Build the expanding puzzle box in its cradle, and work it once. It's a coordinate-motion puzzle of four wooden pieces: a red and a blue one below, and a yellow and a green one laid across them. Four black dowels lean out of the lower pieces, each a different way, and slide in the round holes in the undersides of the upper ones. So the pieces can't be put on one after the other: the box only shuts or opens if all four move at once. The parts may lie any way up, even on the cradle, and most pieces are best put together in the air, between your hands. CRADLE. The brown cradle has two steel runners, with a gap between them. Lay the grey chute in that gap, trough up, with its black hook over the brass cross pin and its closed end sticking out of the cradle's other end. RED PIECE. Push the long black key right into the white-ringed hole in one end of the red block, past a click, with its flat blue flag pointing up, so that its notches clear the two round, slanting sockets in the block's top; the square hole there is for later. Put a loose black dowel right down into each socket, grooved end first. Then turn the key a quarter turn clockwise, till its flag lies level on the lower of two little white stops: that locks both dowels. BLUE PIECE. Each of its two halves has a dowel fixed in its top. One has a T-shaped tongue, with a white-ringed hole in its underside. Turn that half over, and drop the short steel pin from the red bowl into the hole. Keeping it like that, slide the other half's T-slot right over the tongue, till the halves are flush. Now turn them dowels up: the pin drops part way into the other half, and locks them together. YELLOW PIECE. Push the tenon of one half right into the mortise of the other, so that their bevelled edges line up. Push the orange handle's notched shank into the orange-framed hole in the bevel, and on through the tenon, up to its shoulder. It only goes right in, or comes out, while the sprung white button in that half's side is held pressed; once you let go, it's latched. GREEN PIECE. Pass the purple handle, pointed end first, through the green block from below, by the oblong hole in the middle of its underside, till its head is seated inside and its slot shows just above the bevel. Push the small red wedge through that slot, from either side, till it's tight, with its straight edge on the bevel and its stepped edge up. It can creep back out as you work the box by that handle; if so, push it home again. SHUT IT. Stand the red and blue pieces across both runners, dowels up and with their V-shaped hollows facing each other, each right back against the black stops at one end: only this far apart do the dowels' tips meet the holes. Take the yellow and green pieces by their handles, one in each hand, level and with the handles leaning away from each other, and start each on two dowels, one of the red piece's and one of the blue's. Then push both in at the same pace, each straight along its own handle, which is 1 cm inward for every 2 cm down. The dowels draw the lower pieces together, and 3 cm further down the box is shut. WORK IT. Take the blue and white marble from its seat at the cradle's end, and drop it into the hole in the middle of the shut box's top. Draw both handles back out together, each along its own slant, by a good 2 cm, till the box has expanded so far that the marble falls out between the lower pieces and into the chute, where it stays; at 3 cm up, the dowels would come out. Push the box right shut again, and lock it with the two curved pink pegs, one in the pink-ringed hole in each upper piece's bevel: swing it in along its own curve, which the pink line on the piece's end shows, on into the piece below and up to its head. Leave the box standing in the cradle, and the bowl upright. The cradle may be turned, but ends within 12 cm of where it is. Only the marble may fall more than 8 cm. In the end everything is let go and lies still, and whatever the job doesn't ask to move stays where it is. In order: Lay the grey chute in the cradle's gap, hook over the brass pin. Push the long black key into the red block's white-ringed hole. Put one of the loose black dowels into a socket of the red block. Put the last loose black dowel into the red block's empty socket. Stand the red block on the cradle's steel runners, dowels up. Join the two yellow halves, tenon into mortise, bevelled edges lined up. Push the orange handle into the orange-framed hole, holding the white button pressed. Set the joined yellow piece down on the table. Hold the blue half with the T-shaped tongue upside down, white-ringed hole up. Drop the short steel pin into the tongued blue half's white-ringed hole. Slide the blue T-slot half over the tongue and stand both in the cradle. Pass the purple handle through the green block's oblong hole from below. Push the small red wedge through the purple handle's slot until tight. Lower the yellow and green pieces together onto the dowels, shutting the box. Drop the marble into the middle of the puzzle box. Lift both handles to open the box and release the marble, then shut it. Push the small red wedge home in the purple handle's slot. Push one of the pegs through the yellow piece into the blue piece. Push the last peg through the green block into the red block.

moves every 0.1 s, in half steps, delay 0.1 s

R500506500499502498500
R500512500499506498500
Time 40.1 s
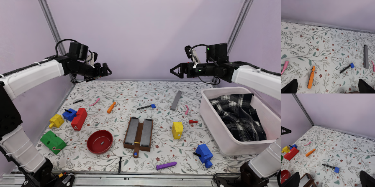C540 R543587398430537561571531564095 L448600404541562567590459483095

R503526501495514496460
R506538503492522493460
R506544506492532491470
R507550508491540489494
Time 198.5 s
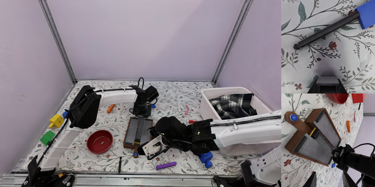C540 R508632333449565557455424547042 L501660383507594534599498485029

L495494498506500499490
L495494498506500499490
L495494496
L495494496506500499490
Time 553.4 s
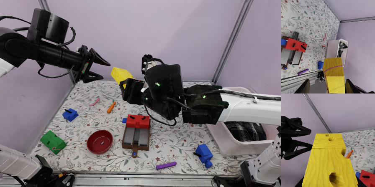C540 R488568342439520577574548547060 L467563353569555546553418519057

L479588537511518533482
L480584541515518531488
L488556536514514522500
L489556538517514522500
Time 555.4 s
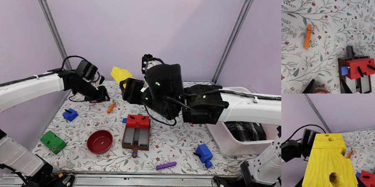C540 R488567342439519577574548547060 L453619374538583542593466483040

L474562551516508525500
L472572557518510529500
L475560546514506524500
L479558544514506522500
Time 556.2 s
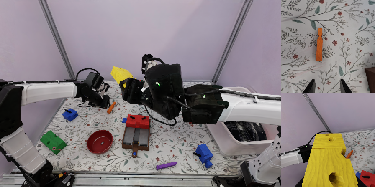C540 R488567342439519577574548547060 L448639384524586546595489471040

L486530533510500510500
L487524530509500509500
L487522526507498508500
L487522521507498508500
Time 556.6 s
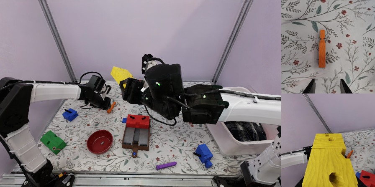C540 R488567342439519577574548547060 L448644387522585548595493469040

L487520518504498507500
L487520518504498507500
L490520519503496505500
L489518518505496504500
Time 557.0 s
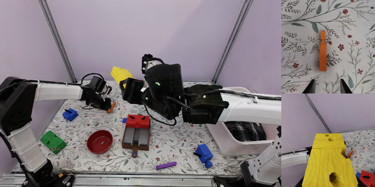C540 R488567342439519577574548547060 L447646389521585548595495468040

L490512515505496504500
L489504513505496504500
L488504511504496503500
L489506509502496503500
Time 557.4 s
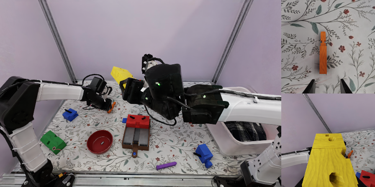C540 R488567342439519577574548547060 L448647390521585548594495468040

L489506509502496503500
L489506509502496503500
L489506509502496503500
L489506509502496503500
L489506509502496503500
L489506509502496503500
L491506508
L493504504
L497502502
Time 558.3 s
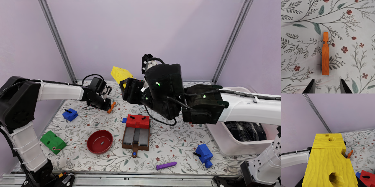C540 R488567342439519577574548547060 L447648391519585549595496469040

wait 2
L498500501
L496500500
L494500501500498500500
L494500501
hold
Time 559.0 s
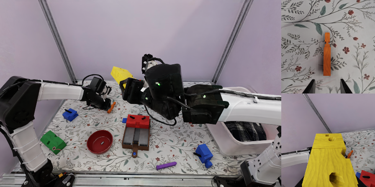C540 R488567342439519577574548547060 L446648391519585550595497469040

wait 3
L501504502
L500508504
L503518510
L504528516
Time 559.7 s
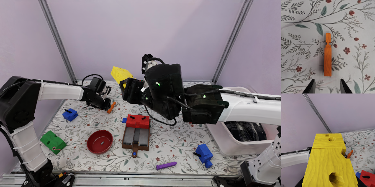C540 R488567342439519577574548547060 L446648391519585550595497470040

L507538521
L509538525
L509526525502502499500
L510516526
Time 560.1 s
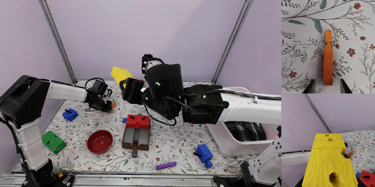C540 R488567342439519577574548547060 L446655393518586548595497470040

L511506528
L513502527505502497500
L514498529505502497500
L515494531507502496500
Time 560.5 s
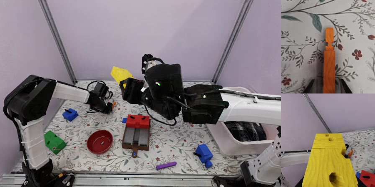C540 R488567342439519577574548547060 L446660394517587547595498470040

L516492532507502496500
L516490528507502496500
L514490524505502497500
L512492518
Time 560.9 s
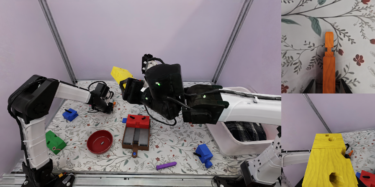C540 R488567342439519577574548547060 L447661396517586548595498470040

L512492516
L511492515
L510492513
L510492513
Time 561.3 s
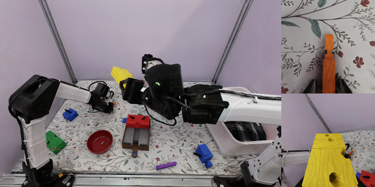C540 R488567342439519577574548547060 L447661397517586549595498469040

L510492513
L508492509
L507492508
L506492506
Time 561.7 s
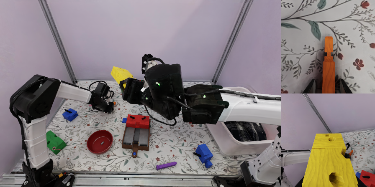C540 R488567342439519577574548547060 L447661397518585549595498469040

L506492506
L507492505
L507492505
L506492506
L506492506
L506492506
L507492505
L506492506
L506492506
L506492506
L506492506
L506492506
L505494504
L503496501
hold
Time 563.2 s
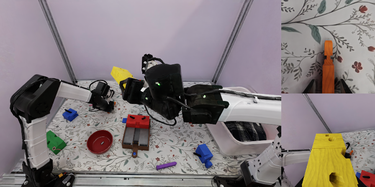C540 R488567342439519577574548547060 L448660399518585550595498469040

hold
hold
L501500497499500498461
L502500499499500498461
L502500499499500498479
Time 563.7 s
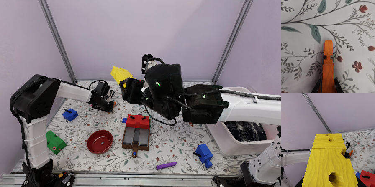C540 R488567342439519577574548547060 L448660398518585550595498469018

L502500499499500498486
L502500499499500498486
L502500499499500498486
hold
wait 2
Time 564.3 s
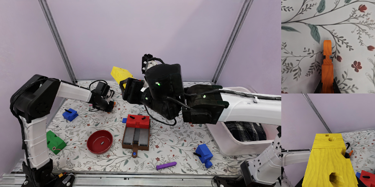C540 R488567342439519577574548547060 L448660398518585549595497469015

hold
R503504505499498503490 L500494500
R505508509497496504490 L499486498
R509520511494488510490 L498470497
R511532512492482514490 L498452497
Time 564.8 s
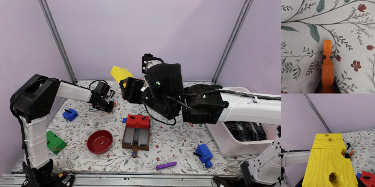C540 R488567342439519577574549547060 L448660398518586548595497469015

R518546511489472522490 L503428485500502496490
R520536507488464532490 L506404474500502488490
R518524504486456540490 L513390458499504478490
R514514501487454546490 L520390445498504471490
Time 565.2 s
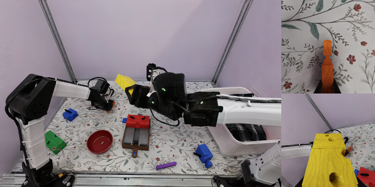C540 R491578347434521572570553548060 L448657396519587545595496468015

R504496491491458542490 L517418452495504475490
R500498484493458541490 L519438436489504472490
R501498481492458539490 L521454422482506469490
R505496481494460538490 L520460420482506469490
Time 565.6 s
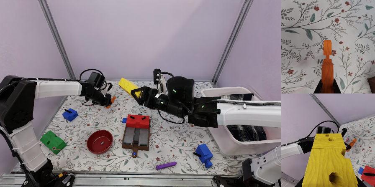C540 R495585351423517562555566551060 L451642391531584545593485466015

R511500487493460536490 L521454410482506464490
R511496487494460538490 L524452408481506462490
R509494483495462537490 L522460412480506465490
R507498480495464532490 L525458410480508463490
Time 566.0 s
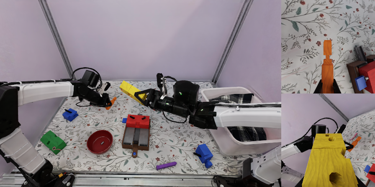C540 R497590354413508549537576553060 L454634380547580538587466464015

R503504480496466530490 L529458408480510463490
R501512481497468523490 L527464409480510465490
R502514483498474517490 L528458406480510463490
R503510480499478514490 L530456403480510461490
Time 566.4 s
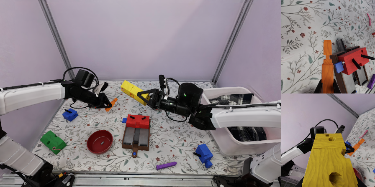C540 R498591354409499541523581553060 L457627372559574532580452465015

R502502478501480513490 L529462408480510463490
R503502480501484511490 L530460406479512462490
R504504482501488506490 L534456405478512460490
R505508484501490502490 L534462410480512463490
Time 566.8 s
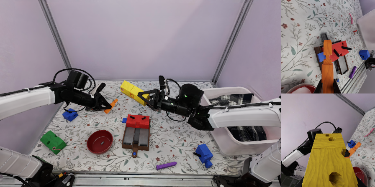C540 R498592354407494535515583554060 L460619360573564525569435467015

R503510485501492502490 L535456407480514461490
R503512485500492500490 L536450409482514460490
R504512486500492500490 L532456418483512461490
R504512486500492500490 L533452415484512459490
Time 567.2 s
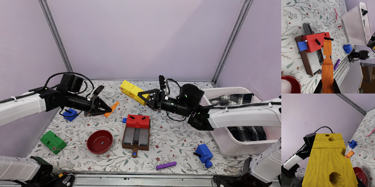C540 R498591354406493535514583554060 L464613349583553517556422471015

R504512486500492500490 L533448415484512459490
R504512486500492500490 L531454421483512461490
R504512486500492500490 L533446420484512459490
R504512486500492500490 L532448422484512459490
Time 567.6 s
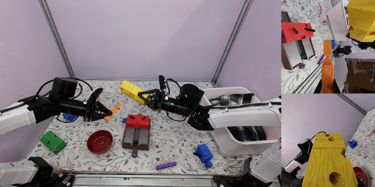C540 R498591354406493534514583554060 L468605338592538511540412475015

R503512489500494500490 L527456430484512463490
R502506492 L526452440485510465490
L526456453487508468490
L524466461490508474490
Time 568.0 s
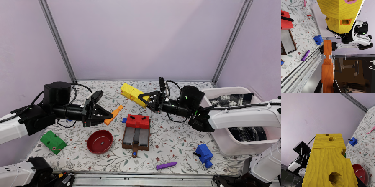C540 R498593352405494532513584554060 L471599329597525505526406479015

L524472477492506477490
L523478492496502481490
L519484496498502485490
L515496503499502489490
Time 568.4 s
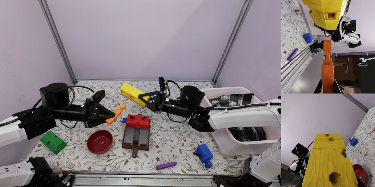C540 R498593352405493531512583554060 L475594325599515501515402484015

L512502509499500494490
L511506512
L508506509
L507500508
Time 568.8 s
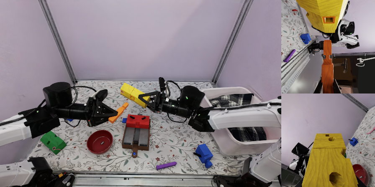C540 R498593352405493531512583554060 L477593327599512500512402486015

L506494506506500494490
L505492504506500494490
L503490501506500494490
L500490500506500494490
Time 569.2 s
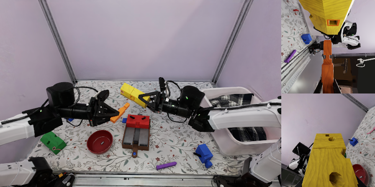C540 R499593352405493531512583554060 L478595328599513500513402487015

L500490500506500494490
L500488500506500494490
L500490500506500494490
L500490500506500494490
L500490500506500494490
L500490500506500494490
L500490500506500494490
L500492500504500495490
hold
